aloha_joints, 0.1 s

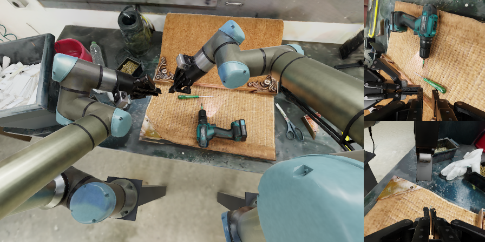R joints 102 -76 105 -115 -48 79, 445 114 193, -21 65 -73, 94 35 4, 4. L joints 75 -100 137 -158 -125 -45, 413 172 222, 24 -66 -71, -24 66 -71, 15. Camera 85 3 767, 36 9 -93, 11 -99 -6
[1.301, -1.743, 2.396, -2.765, -2.189, -0.778, 0.18, 1.786, -1.319, 1.837, -1.999, -0.830, 1.386, 0.04]

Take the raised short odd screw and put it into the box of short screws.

[1.301, -1.743, 2.396, -2.765, -2.189, -0.778, 0.17, 1.828, -1.328, 1.848, -1.999, -0.793, 1.450, 0.00]
